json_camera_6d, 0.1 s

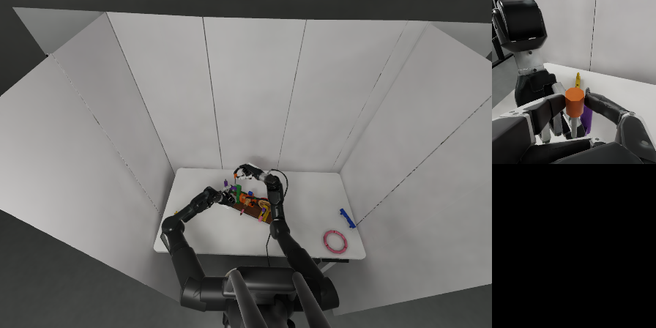R -58 68 1160, -91 42 0, -33 -73 60, 17, tips -7 131 175, -5 170 176, -9 119 109, -35 125 113, -59 129 105. L -90 145 1251, 51 -63 59, -7 65 75, 19, tips 7 130 179, 7 172 178, 12 121 112, 39 124 115, 64 129 106. Camera 1200, 1 -64 -77
{"right": {"position": [-0.058, 0.068, 1.160], "rotation": [-0.248, -0.544, -0.802, -0.335, -0.728, 0.598], "gripper": 0.017, "thumb": [-0.007, 0.131, 0.175], "index": [-0.005, 0.170, 0.176], "middle": [-0.009, 0.119, 0.109], "ring": [-0.035, 0.125, 0.113], "little": [-0.059, 0.129, 0.105]}, "left": {"position": [-0.090, 0.145, 1.251], "rotation": [0.856, 0.426, -0.293, -0.067, 0.653, 0.755], "gripper": 0.019, "thumb": [0.007, 0.130, 0.179], "index": [0.007, 0.172, 0.178], "middle": [0.012, 0.121, 0.112], "ring": [0.039, 0.124, 0.115], "little": [0.064, 0.129, 0.106]}}

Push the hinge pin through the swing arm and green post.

{"right": {"position": [-0.058, 0.072, 1.164], "rotation": [-0.266, -0.536, -0.801, -0.334, -0.728, 0.598], "gripper": 0.000, "thumb": [-0.007, 0.130, 0.175], "index": [-0.005, 0.170, 0.176], "middle": [-0.009, 0.119, 0.108], "ring": [-0.035, 0.125, 0.113], "little": [-0.059, 0.129, 0.105]}, "left": {"position": [-0.092, 0.144, 1.250], "rotation": [0.857, 0.425, -0.293, -0.069, 0.656, 0.752], "gripper": 0.000, "thumb": [0.007, 0.130, 0.179], "index": [0.007, 0.171, 0.178], "middle": [0.012, 0.121, 0.112], "ring": [0.039, 0.124, 0.115], "little": [0.064, 0.129, 0.106]}}
